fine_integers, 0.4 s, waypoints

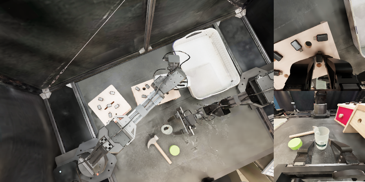R -6 69 38, -2 97 -25, 100 2 0, 46. L 176 0 139, 0 -1 -100, -42 -91 0, 14. Camera 77 207 1058, 15 -7 -99, -40 -92 0
-602,6877,3774,-13789,-13991,-10660,4611,17594,40,13946,30624,-6751,78,1369

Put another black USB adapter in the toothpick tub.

-586,6675,3498,-13932,-14093,-10587,72,14320,1885,17365,29639,-9819,389,0
